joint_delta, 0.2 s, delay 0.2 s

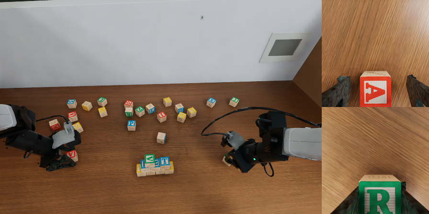R joints -15 88 34 -18 -21 -44, 282 -261 27, 38 27 -88, 54 -84 -2, 29. L joints 22 110 63 -45 29 93, 320 295 22, 15 -45 -88, -94 -35 2, 66. Camera -6 4 569, 71 -5 -70, -6 -100 1

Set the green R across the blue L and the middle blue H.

R546401610332492478490 L500500500500500500501
